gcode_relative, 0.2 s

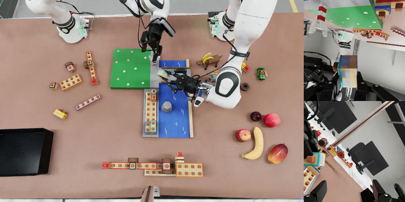R 346 8 270, 97 -22 -4, -10 -58 81, 84. L 426 92 218, -47 -87 -13, 88 -44 -17, 32. Camera 855 34 1047, -33 -1 -94, 0 100 -2

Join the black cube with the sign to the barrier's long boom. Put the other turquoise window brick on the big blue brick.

T1 G91 G1 X13.8 Y-3.9 Z0.0 A-0.4 B-0.2 C0.1 S84.2
T2 G91 G1 X0.1 Y-19.5 Z4.9 A-1.0 B1.0 C0.0 S0.0
